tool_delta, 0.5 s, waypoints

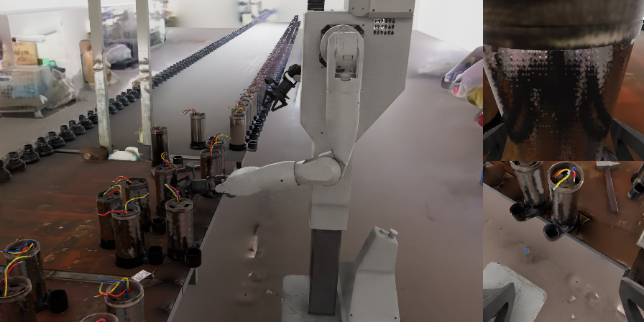R 130 532 2213, -63 72 -29, -43 -1 90, 88. L -283 774 1782, -98 15 12, 13 1 99, 89. Base. Camera 879, 0 34 94, 100 0 0

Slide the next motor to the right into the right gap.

R500500500500500500502 L494496451481497501475 B500500500
